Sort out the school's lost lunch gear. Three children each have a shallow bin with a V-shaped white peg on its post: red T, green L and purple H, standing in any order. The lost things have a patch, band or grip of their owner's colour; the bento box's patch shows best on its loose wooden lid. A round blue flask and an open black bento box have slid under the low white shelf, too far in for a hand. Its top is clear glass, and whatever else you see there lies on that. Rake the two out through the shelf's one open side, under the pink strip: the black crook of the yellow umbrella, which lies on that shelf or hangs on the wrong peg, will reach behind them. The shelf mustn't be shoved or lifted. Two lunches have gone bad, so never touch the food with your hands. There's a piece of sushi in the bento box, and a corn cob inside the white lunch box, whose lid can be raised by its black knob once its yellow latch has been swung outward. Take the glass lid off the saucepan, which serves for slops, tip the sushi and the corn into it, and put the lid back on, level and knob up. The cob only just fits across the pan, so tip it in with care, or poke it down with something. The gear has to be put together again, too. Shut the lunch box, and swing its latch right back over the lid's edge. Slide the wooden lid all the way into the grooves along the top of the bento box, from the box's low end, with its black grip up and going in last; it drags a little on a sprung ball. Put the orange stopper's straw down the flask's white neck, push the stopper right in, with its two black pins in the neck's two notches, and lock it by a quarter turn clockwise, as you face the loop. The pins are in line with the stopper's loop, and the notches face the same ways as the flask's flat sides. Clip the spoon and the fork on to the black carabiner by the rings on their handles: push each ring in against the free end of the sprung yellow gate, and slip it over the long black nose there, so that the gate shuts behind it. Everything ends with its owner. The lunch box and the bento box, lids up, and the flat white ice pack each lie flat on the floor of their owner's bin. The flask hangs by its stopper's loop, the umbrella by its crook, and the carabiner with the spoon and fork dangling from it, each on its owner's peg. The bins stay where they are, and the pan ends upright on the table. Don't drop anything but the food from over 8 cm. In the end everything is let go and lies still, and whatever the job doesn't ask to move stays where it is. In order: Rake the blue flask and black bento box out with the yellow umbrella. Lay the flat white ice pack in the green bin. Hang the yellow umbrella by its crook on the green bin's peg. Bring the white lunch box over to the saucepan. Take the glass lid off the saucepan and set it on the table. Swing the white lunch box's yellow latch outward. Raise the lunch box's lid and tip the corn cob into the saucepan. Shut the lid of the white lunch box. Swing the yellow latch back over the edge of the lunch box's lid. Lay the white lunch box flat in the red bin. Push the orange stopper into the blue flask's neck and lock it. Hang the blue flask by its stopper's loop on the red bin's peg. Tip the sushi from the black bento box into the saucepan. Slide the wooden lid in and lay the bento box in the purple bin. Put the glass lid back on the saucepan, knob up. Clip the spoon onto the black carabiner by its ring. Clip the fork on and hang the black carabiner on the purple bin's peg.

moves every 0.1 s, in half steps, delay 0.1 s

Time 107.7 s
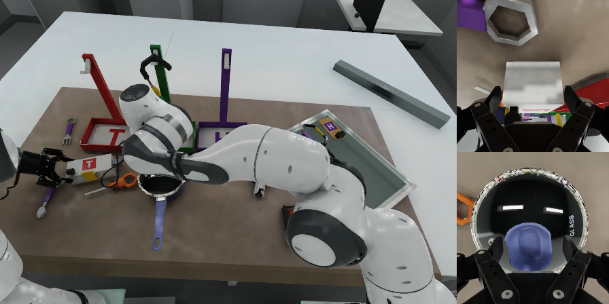C555 R452684355501600499600499504076e552603291 L367705365568571519473500596088e392580295

R497494503
R497494503
R499496503
hold
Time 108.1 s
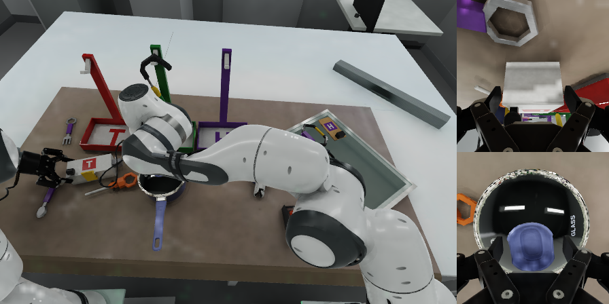C555 R451683355500600500600500504076e552603291 L366705365568571519473500596088e392580295

hold
hold
hold
hold
hold
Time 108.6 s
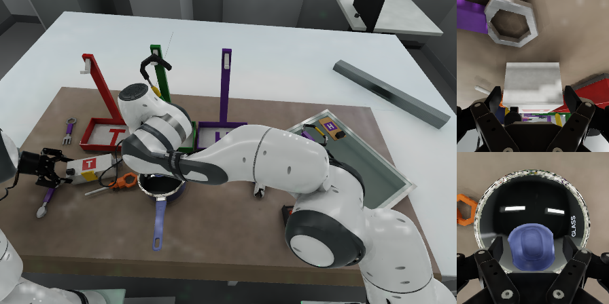C555 R451683355500600500600500504076e551603291 L366705365568571519473500596088e392580295

hold
hold
hold
hold
R502500499500500500460 L502498499500502500460
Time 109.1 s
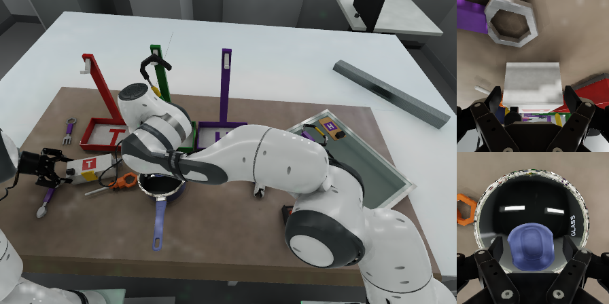C555 R451683355500600500600500504076e551604291 L366705365568571519473500596088e392580295

R502500499500500500460 L502498499500502500460
R502500499500500500460 L502498499500502500460
R502500499500500500460 L502498499500502500460
R502500499500500500460 L502498499500502500460
